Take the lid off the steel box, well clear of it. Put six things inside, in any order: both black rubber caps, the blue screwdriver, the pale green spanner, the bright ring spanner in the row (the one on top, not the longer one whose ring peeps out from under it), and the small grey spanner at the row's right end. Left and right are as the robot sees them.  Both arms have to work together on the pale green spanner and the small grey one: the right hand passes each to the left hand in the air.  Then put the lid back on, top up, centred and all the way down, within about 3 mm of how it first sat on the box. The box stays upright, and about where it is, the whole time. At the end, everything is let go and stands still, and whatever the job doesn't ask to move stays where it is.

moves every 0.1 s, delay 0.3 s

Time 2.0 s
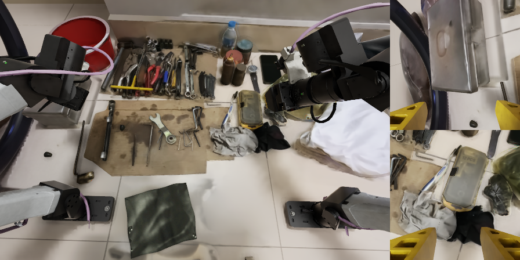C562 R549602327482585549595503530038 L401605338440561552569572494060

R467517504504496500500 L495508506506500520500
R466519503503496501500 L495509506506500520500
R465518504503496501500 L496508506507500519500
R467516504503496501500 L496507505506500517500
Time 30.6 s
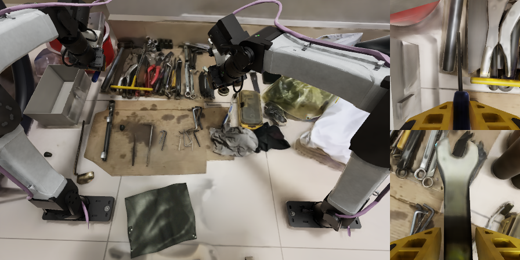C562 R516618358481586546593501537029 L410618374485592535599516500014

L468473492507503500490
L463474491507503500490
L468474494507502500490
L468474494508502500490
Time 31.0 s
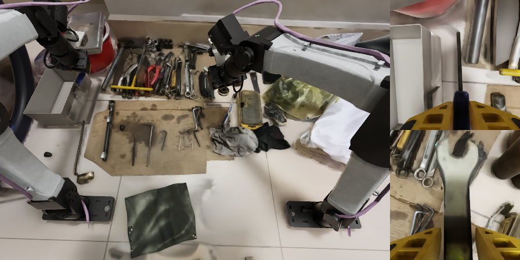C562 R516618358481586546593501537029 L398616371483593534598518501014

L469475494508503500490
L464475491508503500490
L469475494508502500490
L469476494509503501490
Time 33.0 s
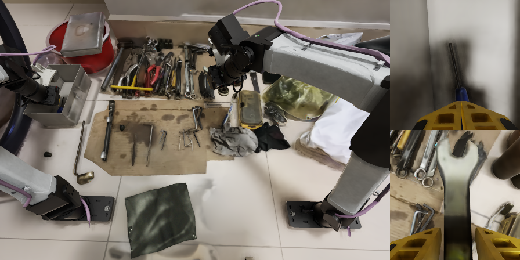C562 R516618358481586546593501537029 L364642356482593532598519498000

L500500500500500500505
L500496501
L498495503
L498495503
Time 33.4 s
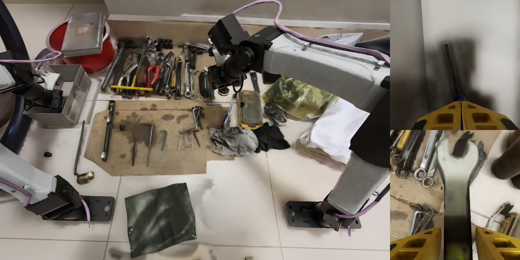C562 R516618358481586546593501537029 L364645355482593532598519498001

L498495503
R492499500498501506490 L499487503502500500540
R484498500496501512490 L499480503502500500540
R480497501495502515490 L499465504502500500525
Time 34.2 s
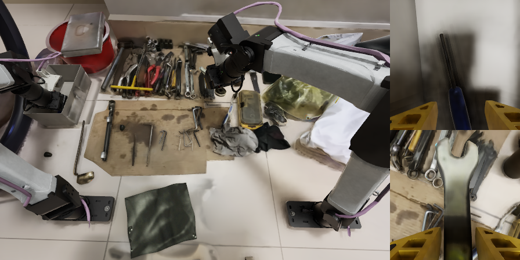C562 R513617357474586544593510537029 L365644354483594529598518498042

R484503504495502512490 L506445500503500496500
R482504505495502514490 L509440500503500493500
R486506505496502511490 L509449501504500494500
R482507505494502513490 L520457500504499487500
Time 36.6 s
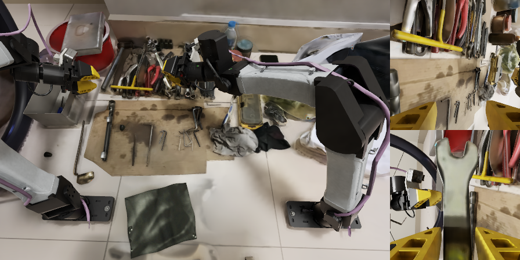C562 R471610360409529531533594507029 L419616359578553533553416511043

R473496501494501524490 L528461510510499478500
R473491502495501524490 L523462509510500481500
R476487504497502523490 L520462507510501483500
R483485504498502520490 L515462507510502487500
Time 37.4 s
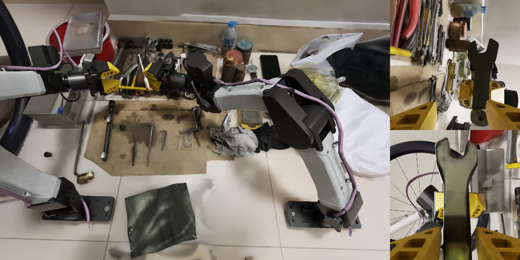C562 R456610359404500529498600493029 L435613362588525541521403512043

R500504505502502503490 L510471500508503493500
R500505505502502502490 L510473500508504493500
R500505504 L512476499507504493500
R501503503 L511479498507504493500
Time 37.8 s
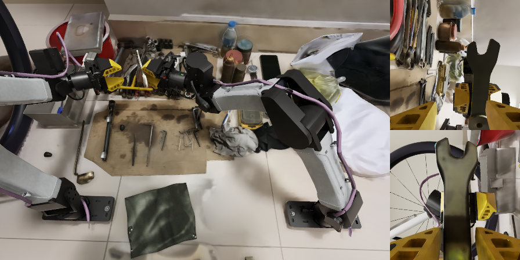C562 R456607359405497530494600493029 L437611363589519542515402511043

L508483498506504495500
R500497501 L505485498505503497500
R501498501 L503485498505503498500
L503486497505504498500
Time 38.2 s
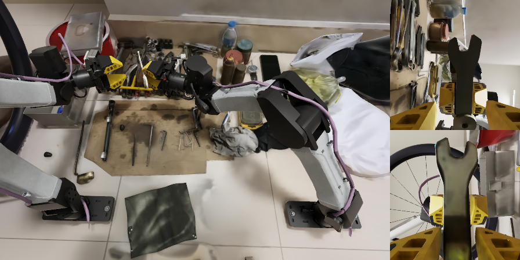C562 R455609360405495531493600494029 L440608363590512543510401509043

L503487497505504499500
L503488497504504499500
L503489497504503499500
L502490498503502499500
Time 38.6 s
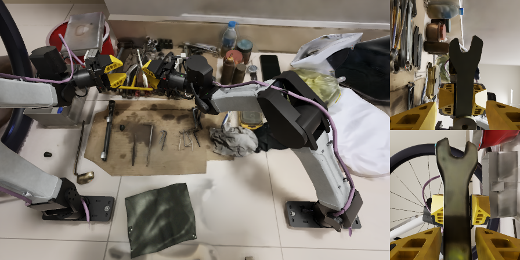C562 R455608360405494531492600495029 L440607363590511543509401508043

L502491499503501500500
L501494500
L500495500
L500495500
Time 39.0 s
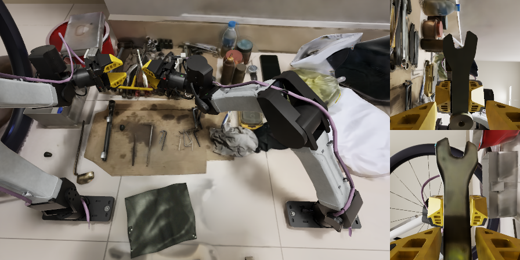C562 R455608360405494531492600495029 L441606363591509541508400506043

L500495500
L499496501
hold
hold
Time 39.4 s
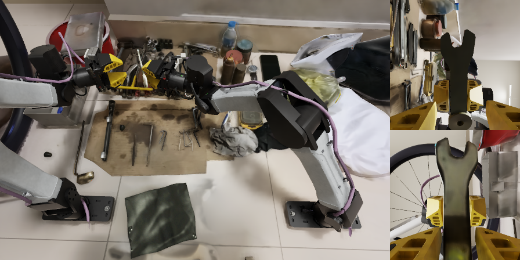C562 R455608360405494531492600495029 L441605362591509540508400505043

hold
hold
L510502504500500500508
L519502506500500500508
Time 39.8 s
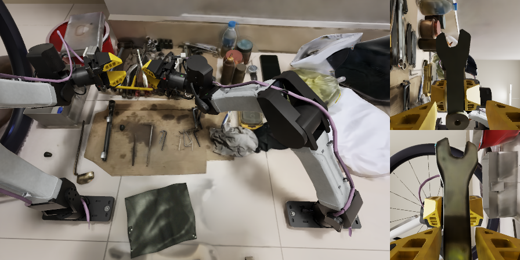C562 R455608360405494531492600495029 L441605362591509540508400504043

L524503508500500500505
L518504509
L511506512499496500500
L508509513498496499500
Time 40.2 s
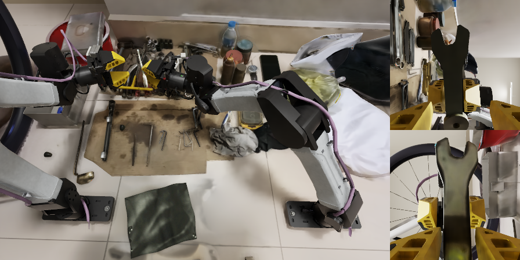C562 R455608360405494531492600495029 L445604362592509538508400503051

L508510513497496499500
L508509512497497499500
L507508511498497500500
L507507511498497500500
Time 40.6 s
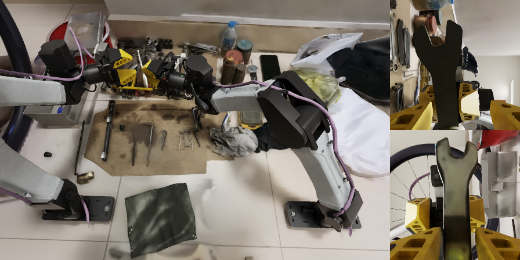C562 R455609360405495531493600495029 L450603364592508538508400502051

L507509510498497500500
L505510509497497499500
L502511508497497499500
L501510507497497499500
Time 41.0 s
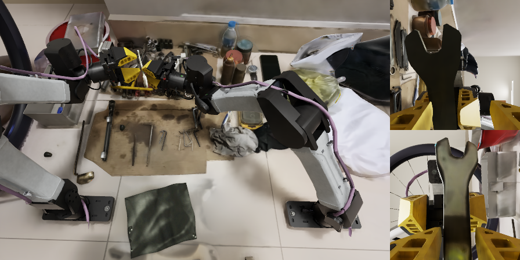C562 R455609360405495531493600495029 L453603365592508538509400501051

R500498499 L501509506498498500500
R499498499 L501509506498498500500
R499498499 L501509505498498500500
R499497499 L500508504
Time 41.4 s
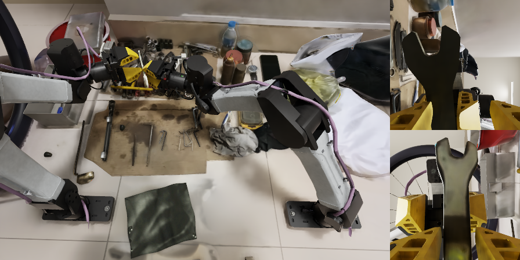C562 R456609361405495532493600494029 L454603366592508539508400502051

R499497499 L501506502
R499496498 L501503501
R498496498 L501502500
R498496497 L501502499
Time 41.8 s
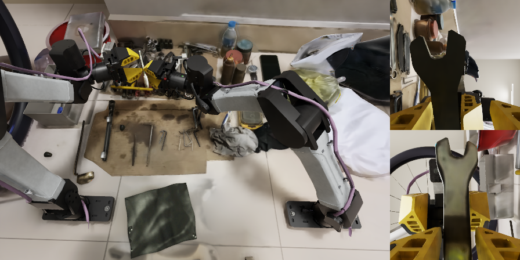C562 R456610361406496533494600494029 L453605367591509541508400503051

R498496497 L501502499
R498497497 L501502499
R498496497
R498496497
R498496497
R498496498
R498497498
R498497498
R499497498 L501504499499500500506
R499497498 L501507500499500500506
R498497498 L502510500
R498496497 L502511499
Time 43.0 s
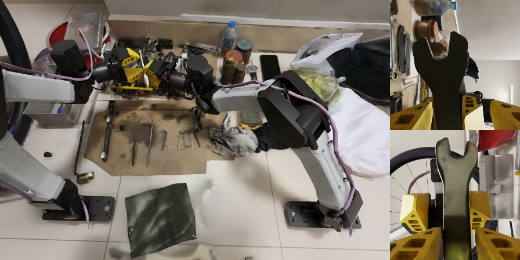C562 R456610361406496533494600494029 L454605367591509541508400503053

R498496497 L502508498
R502499504 L496501500
R506501512499504500490 L493497501
R507501513498504500490 L493497501
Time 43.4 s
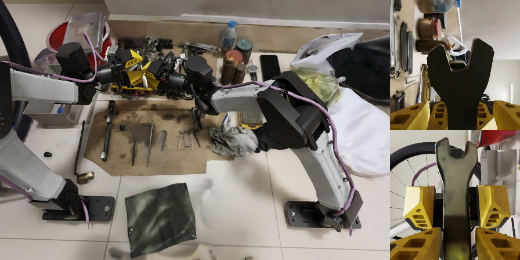C562 R454609358404494528492600495029 L456609367592510539508401506056

R506502510498504500490 L493497501
R505503509498504499490 L493497501
R505504508498503499490 L494498501
R503504505 L496497500
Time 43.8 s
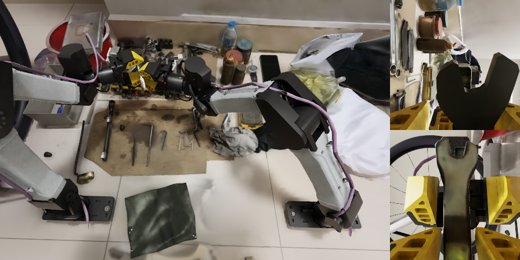C562 R454608358404493528492600496029 L456609367592510539508400505056

R501504502 L496497501
R500504500 L496497501
R499504498 L497497501
R499504498 L499497500
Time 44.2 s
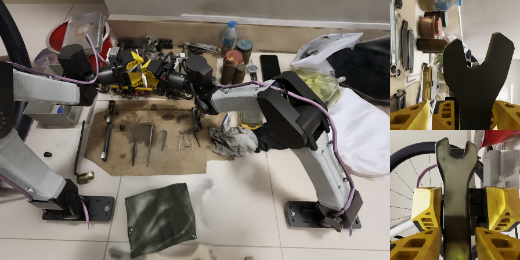C562 R455608360405493531492600496029 L456609367591510539508400505056

R499503498 L500497500
R499502498 L501497499
R499502498 L500497499
L501497499
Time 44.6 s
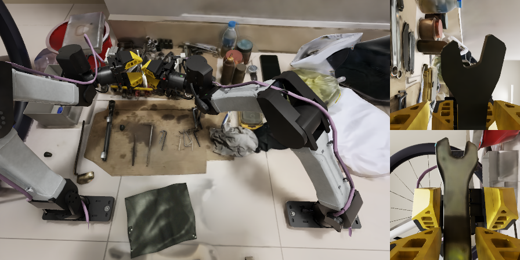C562 R455608360405494531492600495029 L455609367591509540508400505056

L501497499
L501498500
L500499500
L501500500
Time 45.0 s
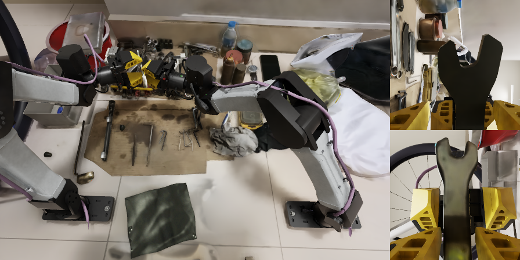C562 R455608360405495531493600494029 L455609367591509540508400505056

L500500500
L501498500500501500460
L501496500500501500460
L501496500500501500460
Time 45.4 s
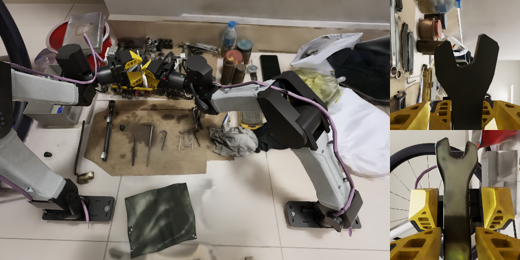C562 R455608360405495531493600494029 L455609367591509540508400504056

L501497500500501500465
L501497500500501500465
L501497500500501500465
L501497500
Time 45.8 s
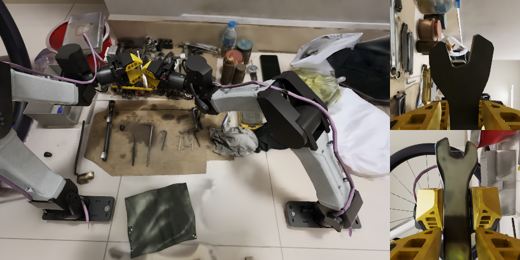C562 R455609360405495531493600494029 L455608367591509540508400504035

L501497500
L501497500
L501498500
L501498500
L501498500
hold
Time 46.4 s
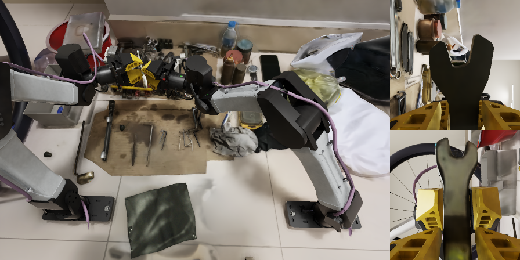C562 R455609360405495531493600494029 L455608367591509540508400504035

hold
hold
hold
R500500500500500500516
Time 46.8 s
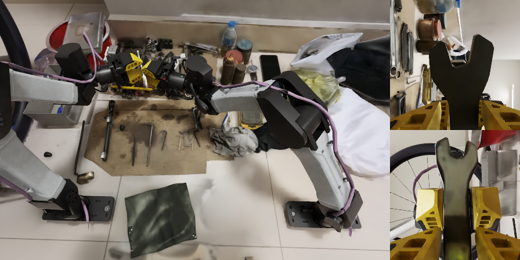C562 R455609360405495531492600494029 L455608367591510540509400504035

R500500500500500500516
R500500500500500500515
R500502500
R500504500
R500504500
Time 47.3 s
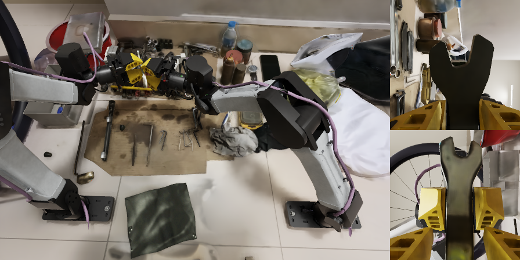C562 R455608360405493531491600495043 L455608367591510540508400506035

R500504500
R500503501
R501503500
R503503499
R511503496 L486498495
R519501494 L472497489501500502490
R521495494 L466497487
R529493495502500499500 L467500486499500505490
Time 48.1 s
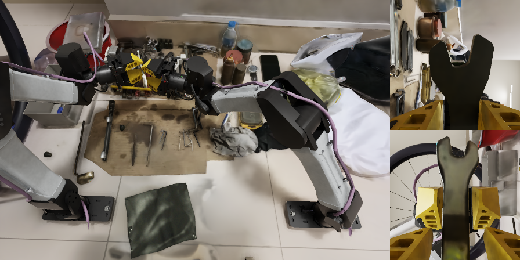C562 R456610359405495531493600494044 L455608367591510539508400505035

R534487495505499498500 L477510486496502507490
R533484495507497495500 L484517487492503509490
R527482498509496492500 L485516490492503510490
R520488499508495489500 L485513492493503511490
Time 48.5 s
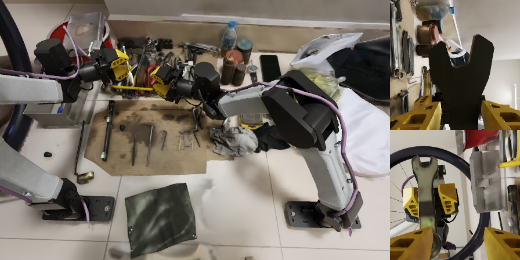C562 R465616357405503532499599489044 L444604365590511542512401500035

R517498498506495485500 L485513490493503511490
R515507498504495483500 L485516489492503512490
R515512499503496481500 L484518488491503513490
R515512500502496481500 L482519489490502516490
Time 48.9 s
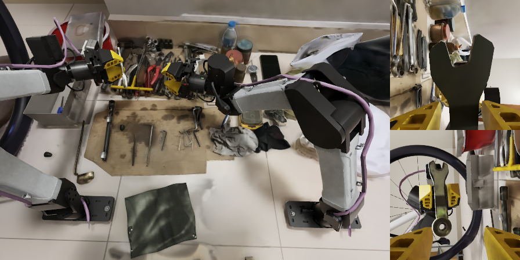C562 R473611357405508530507600497044 L439604365589521540523403500035

R514509501503496481500 L480521490489502519490
R513503502504495482500 L476527489487502522490
R512499503505495483500 L473533488484503524490
R513497503505495484500 L471536486482503526490
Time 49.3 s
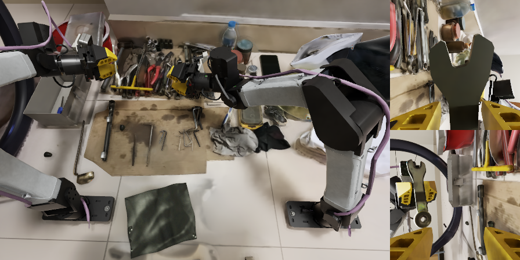C562 R477616357407524528524597498044 L435602365587531539535406498035

R514499503505496483500 L470535484482503527490
R515500503504496483500 L470533482482503527490
R515500504504497482500 L470531482482503527490
R516500505504497482500 L468531483482503528490
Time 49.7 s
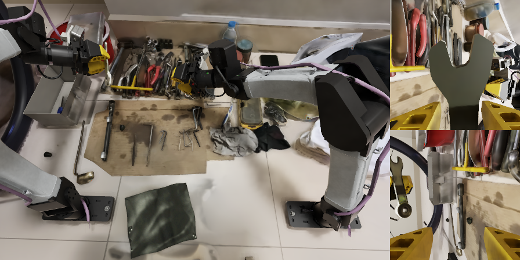C562 R480618358411539525540591502044 L428602367577552537556417499035

R516500505505498482500 L467531483482502528490
R517503505504498482500 L466530483482502528490
R518506504504498482500 L466529482482502528490
R519507505503498481500 L464528483483503528490
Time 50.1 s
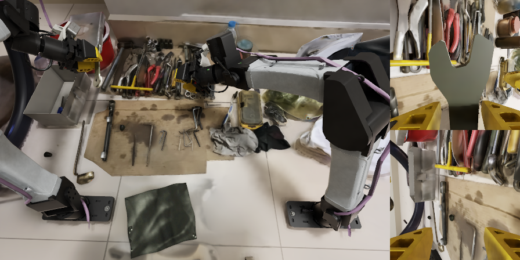C562 R484620359419554524557582508044 L418604367558575533579438502035

R519510506503498481500 L463528483483503528490
R520512506502498480500 L457527484483503528490
R520518506502498480500 L453526484483502529490
R520524504500498480500 L449524485483502526490
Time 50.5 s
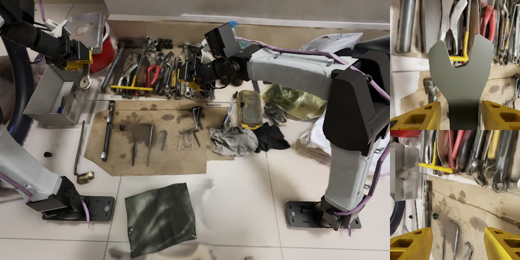C562 R488620360427563524567573513044 L410606367539587529591459503035

R519527503499499481500 L447522485484502522490
R518526503498499483500 L444521485485501519490
R516522504499499484500 L444521484485501516490
R515520505499499485500 L446520484485501514490
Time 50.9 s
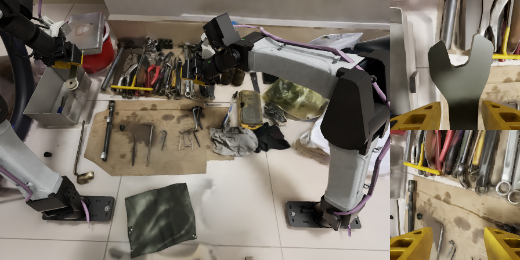C562 R492619361436573526577561518044 L398608368516596525599483503035

R515519505500499486500 L448519486486502512490
R512518503499499488500 L462519486486502509490
R514519503499499487500 L465526485486502507490
R514520504499499486500 L465533486486502506490
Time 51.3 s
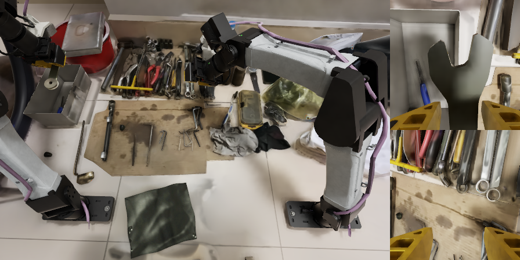C562 R496623362447581526585549520044 L380608369499597522600501503035

R514519504499500487500 L466535487487502505490
R516521504500499485500 L472544489488501502490
R519523504500499483500 L481551491490501500490
R521524506500499481500 L492559492490501497490
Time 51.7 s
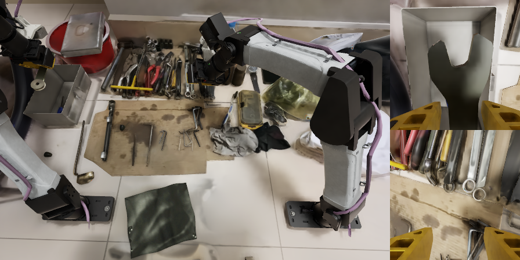C562 R499625363454585526588542522044 L371610368494598519600506502035

R523526506500499480500 L497565491490501495490
R525527505500498479500 L498563491491500494490
R527528504500498479500 L499560490492500493490
R521523503500499483500 L500547490492500494490
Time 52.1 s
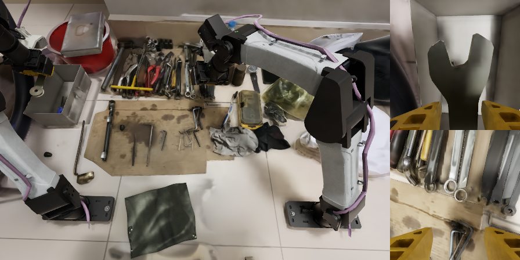C562 R503628365466590528593527525044 L365622368492598517600508500035

R521522503500499485500 L501544488493500494490
R519520504500499486500 L503542487492500495490
R519520504500499487500 L504543484491499495490
R517521503499500488500 L503538484491499495490
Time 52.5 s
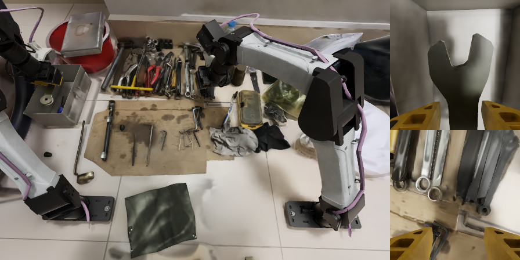C562 R509633365479593530595512527044 L364631369495598517600505500035

R513519502498501491500 L503536484491499495490
R511517501497501493500 L503535482491499495490
R509515500497501494500 L504535481490499496490
R508514500497502495500 L505535480490499496490
